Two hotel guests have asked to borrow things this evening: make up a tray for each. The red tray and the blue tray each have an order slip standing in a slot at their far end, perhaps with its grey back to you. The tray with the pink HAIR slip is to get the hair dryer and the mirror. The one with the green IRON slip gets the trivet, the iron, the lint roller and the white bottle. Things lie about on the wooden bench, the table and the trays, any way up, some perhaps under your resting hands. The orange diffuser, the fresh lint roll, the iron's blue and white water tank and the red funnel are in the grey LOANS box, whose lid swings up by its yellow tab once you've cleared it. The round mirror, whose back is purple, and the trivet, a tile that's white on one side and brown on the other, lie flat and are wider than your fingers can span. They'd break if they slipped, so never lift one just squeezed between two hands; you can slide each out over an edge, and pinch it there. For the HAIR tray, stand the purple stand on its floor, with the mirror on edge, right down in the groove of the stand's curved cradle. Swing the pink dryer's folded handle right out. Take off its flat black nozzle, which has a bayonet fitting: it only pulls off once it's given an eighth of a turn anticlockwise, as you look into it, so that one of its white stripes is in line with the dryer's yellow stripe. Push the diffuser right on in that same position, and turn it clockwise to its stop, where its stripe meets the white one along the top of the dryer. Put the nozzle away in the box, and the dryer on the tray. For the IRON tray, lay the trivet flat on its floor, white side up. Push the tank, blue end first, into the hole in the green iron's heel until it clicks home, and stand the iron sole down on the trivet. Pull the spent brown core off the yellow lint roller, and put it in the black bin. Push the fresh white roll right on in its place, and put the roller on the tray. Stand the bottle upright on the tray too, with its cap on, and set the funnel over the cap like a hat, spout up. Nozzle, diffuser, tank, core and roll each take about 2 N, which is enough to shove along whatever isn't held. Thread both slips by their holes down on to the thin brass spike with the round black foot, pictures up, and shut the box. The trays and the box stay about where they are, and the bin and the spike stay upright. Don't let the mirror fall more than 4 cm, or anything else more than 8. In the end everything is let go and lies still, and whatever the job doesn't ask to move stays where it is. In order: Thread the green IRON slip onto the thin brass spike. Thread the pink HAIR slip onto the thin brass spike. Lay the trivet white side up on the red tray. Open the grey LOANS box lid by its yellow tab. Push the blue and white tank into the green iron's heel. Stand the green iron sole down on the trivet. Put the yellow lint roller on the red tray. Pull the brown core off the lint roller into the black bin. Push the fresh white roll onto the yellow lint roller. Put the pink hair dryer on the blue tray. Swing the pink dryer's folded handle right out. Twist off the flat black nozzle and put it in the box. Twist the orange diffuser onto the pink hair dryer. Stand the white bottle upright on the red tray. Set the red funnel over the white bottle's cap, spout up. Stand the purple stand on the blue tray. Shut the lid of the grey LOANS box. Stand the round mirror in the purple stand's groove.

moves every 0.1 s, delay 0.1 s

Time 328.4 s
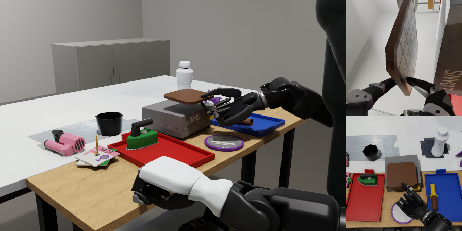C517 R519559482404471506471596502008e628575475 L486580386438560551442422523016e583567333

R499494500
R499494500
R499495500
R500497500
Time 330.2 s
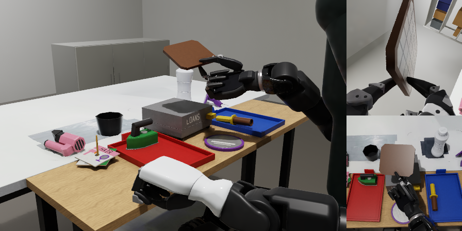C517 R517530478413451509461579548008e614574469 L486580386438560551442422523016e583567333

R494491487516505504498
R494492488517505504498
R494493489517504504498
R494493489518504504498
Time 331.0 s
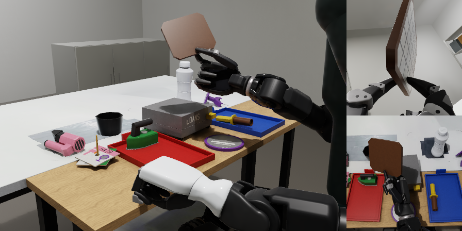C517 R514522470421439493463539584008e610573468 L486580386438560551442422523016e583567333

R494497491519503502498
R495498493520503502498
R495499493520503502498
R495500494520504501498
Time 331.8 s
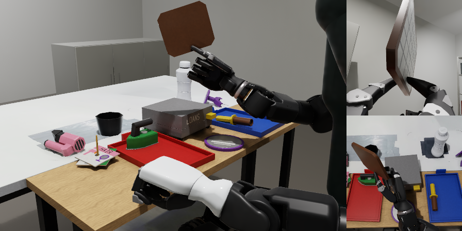C517 R511519462424444467470486594008e607569477 L486580386438560551442422523016e583567333

R495503496520504499498
R495504497520504499498
R495504497521503499498
R494505496521503498498
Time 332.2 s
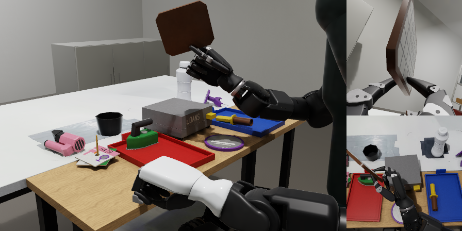C517 R510519460423454457474461588008e606567482 L486580386438560551442422523016e583567333

R495505496521504498498
R495505496520504498498
R495505496520504498498
R495505497521504498498
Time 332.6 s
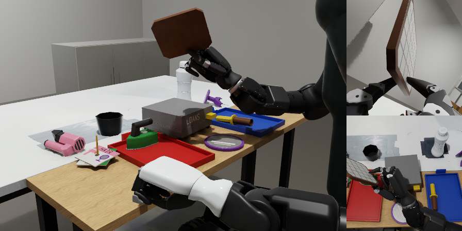C517 R508521457419468450477439575008e605563489 L486580386438560551442422523016e583567333

R496505496521504497498
R496505496520504497498
R497506496520504498498
R496507496520504498498
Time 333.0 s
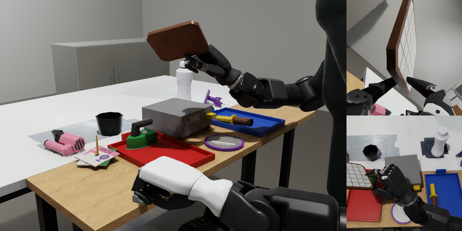C517 R506523454416486448478421557008e604558495 L486580386438560551442422523016e583567333

R496508496520504497498
R496508496520505497498e500493508
R497508496519505497498e500496505
R497510496517506496498
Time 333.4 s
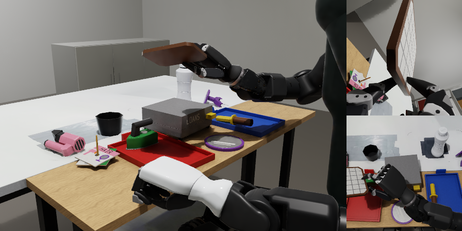C517 R505528450413505450476408533008e604555499 L486580386438560551442422523016e583567333

R496512496518506497498
R496512495519505497498
R496514495519506496498e499504495
R497514495519506497498e500509490
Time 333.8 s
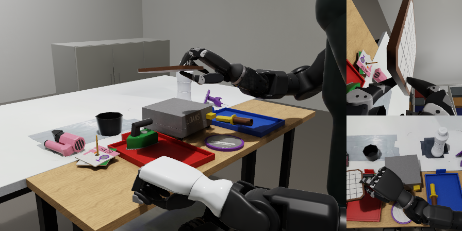C517 R503533448410522461473404508008e602552501 L486580386438560551442422523016e583567333

R497518494515507497498
R498523491515507496498
R497524491516507496498
R497525491516507496498
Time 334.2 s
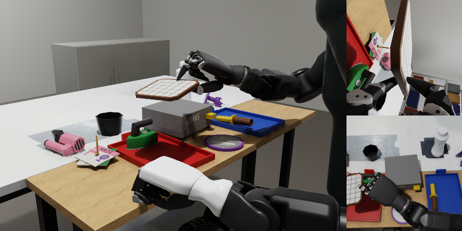C517 R502541446409534478469406485007e601554498 L486580386438560551442422523016e583567333

R497528492513506496498
R498528493509505497498
R498525495507504497498e507519478
R499518497503503498498e509518479
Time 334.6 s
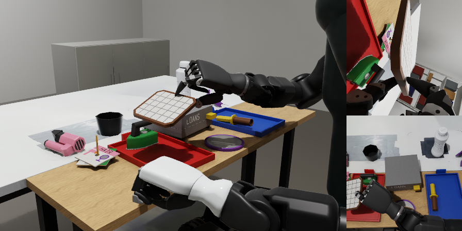C517 R501550443409540492464412469007e601557493 L486580386438560551442422523016e583567333

R500516498500502498498
R501516499
R500514499501502499498e510515482
R500513500e511517479
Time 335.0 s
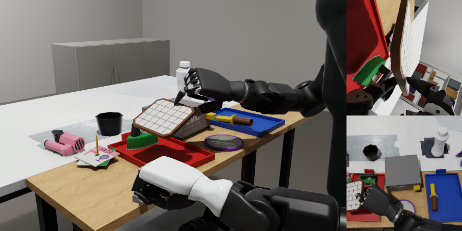C517 R500555443409541495462413467007e603562488 L486580386438560551442422523016e583567333

R501514498499502498498
R501513498
R500511499e508511483
R500510500501501500498e509513480
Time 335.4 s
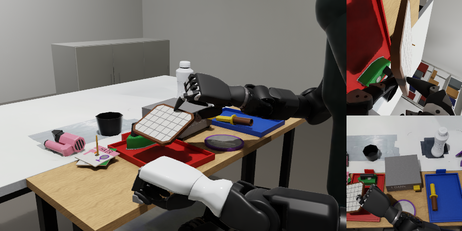C517 R500558442409542497461414466007e605566483 L486580386438560551442422523016e583567333

R501509499
R502506498
R501502500
hold
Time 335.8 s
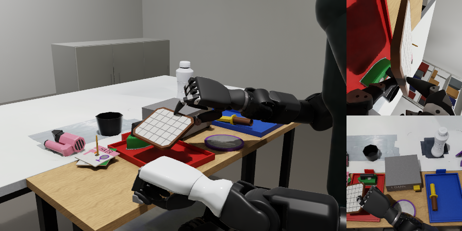C517 R500561442410543498461414467007e607569479 L486580386438560551442422523016e583567333

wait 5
R499510500501502495498
R499518501502503490498
R500515499501502492498
R500511498501501496498e502506487
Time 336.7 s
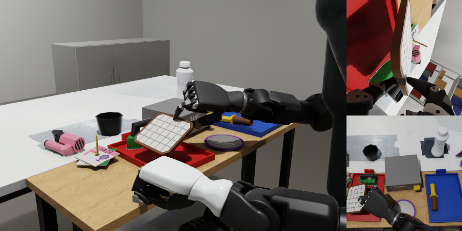C517 R500565444413549502453418467007e607569477 L486580386438560551442422523016e583567333

R500512498501501496498e503507485
R500513498498501496498
R500510498
R500509500
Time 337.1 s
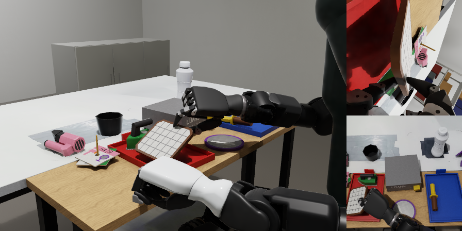C517 R500569443415553503449421467007e608570474 L486580386438560551442422523016e583567333

R500509500
R501506500
R501506499
R500507499e503503492
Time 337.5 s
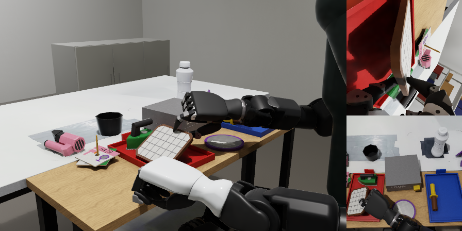C517 R500572443416553503449421467007e608571473 L486580386438560551442422523016e583567333

R500506500e503503492
R501504499
R501501498
hold
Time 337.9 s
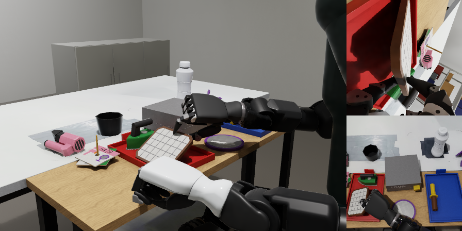C517 R500573443416554503449421467007e609572472 L486580386438560551442422523016e583567333

hold
hold
R500503499503500492540
R500505500505500484540
R497502500506499482539
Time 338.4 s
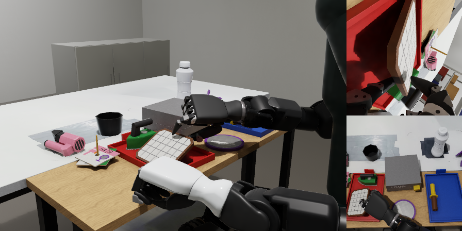C517 R501576443421561505441427466024e608571472 L486580386438560551442422523016e583567333

R493494498506499484524
R491494499506499485511
R491496498506498485500
R493501500506499484500e467475511
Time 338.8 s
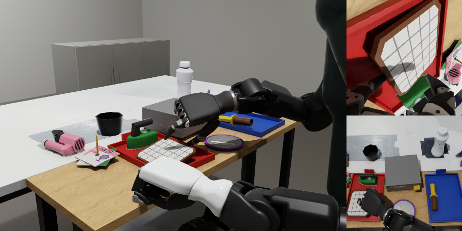C517 R501579443440579510424448461054e599566474 L486580386438560551442422523016e583567333

R495504502506499484500e468474512
R494499504506499491500
R497496507504500496500
R504499506502500496500
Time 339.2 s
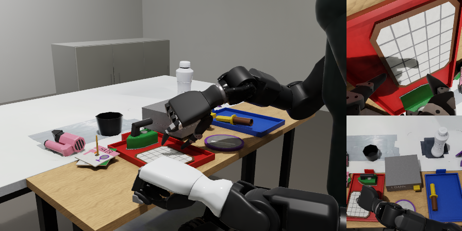C517 R500581444455588514416464458054e590559477 L486580386438560551442422523016e583567333

R505500506501500496500e496491513
R504498506e497491515
R503496511
R504496511
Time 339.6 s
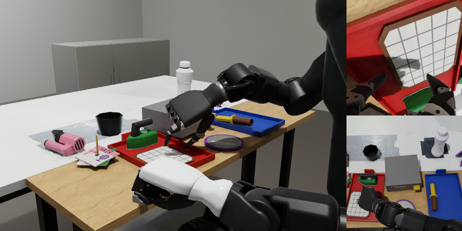C517 R502581445459590514416468457054e588557479 L486580386438560551442422523016e583567333

R505498509
R504498508
R503500506
R502501504
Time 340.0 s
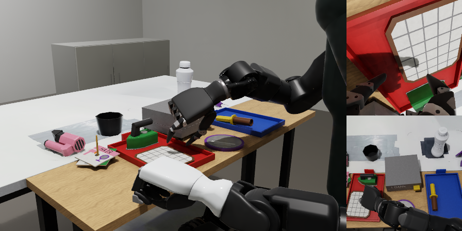C517 R503580447459590515416468457054e589557481 L486580386438560551442422523016e583567333

R501501502
R501500502
R501500502
hold
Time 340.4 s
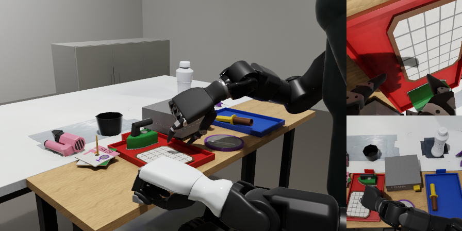C517 R503580447459590515415469457054e590557482 L486580386438560551442422523017e583567333

hold
hold
hold
R504487505500500500460
R508475509500500500460
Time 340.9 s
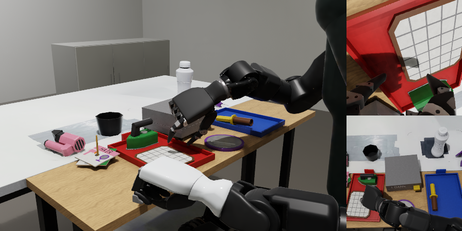C517 R504579448460590515415469457045e590556483 L486580386438560551442422523017e583567333

R513480520505501505468
R518493528509502509485
R520504528508502507500
R524513528507503505500e533509520
